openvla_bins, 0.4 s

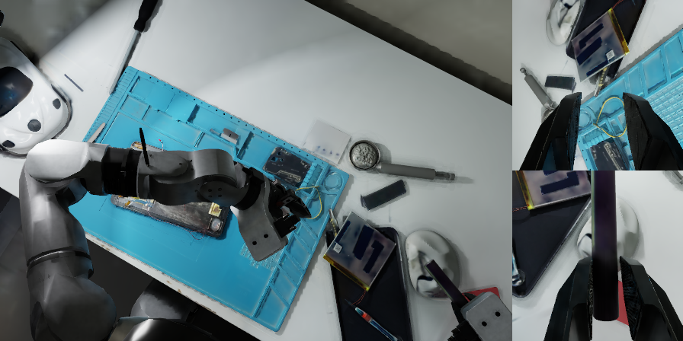R 297 192 724, -24 -38 89, 79 -61 -4, 18. L 61 76 740, 67 39 63, -72 53 45, 29. Camera 861, 0 -19 -98

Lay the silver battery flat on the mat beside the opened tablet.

128 128 128 128 128 128 0 136 139 139 153 156 170 93
